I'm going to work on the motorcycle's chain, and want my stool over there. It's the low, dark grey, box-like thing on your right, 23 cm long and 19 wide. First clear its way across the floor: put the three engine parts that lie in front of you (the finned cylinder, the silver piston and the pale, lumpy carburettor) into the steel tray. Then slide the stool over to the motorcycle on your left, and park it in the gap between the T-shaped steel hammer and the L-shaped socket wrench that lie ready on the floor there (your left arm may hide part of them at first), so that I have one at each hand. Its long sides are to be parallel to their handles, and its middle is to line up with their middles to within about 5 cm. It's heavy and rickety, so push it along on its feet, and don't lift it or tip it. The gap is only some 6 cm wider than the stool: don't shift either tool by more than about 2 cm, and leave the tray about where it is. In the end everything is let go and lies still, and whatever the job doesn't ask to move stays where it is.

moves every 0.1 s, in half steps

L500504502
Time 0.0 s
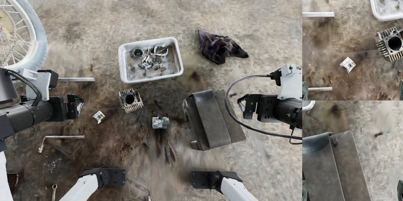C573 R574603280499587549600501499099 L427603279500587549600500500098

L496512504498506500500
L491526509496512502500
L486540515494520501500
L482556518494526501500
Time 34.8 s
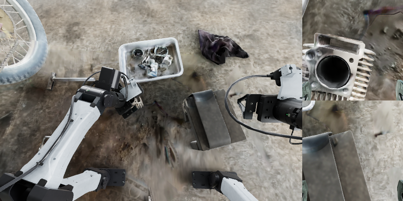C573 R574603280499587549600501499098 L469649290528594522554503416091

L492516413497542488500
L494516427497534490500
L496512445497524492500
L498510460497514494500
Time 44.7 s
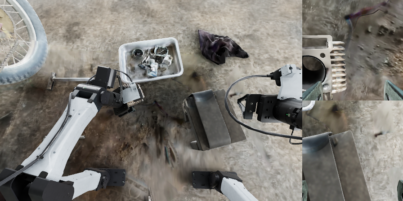C573 R574603280499587549600501499098 L470650289539591514536499407066

L484504496503496506500
L486500498504496504500
L488496501506496505500
L488496501506496505500
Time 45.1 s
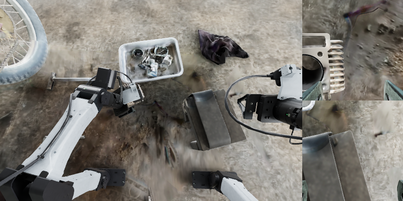C573 R574603280499587549600501499098 L470651289539591513536498407066

L488496501506496505500
L488494501506496505500
L490496503504496504500
L492498503
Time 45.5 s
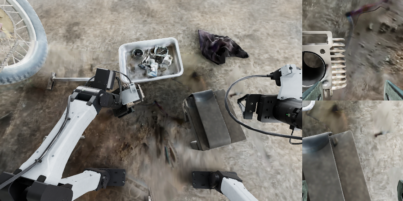C573 R574603280499587549600501499098 L469650289537591516537501407066

L494502501
hold
hold
hold
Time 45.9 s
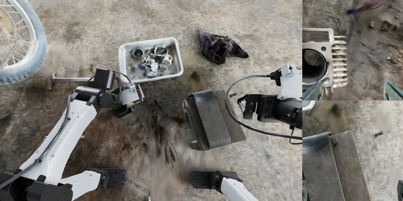C573 R574603280499587549600501499098 L468651289536592516537501407066

hold
L504508515502498498500
L509518529504498496500
L510534537504498498500
L510550533498498498500
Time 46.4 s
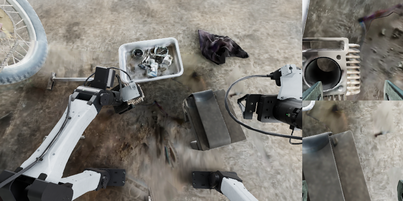C573 R574603280499587549600501499098 L470651295538590524538508408066

L508554521492498499500
L505554509488498501500
L506550505488500501500
L506550503488500501500
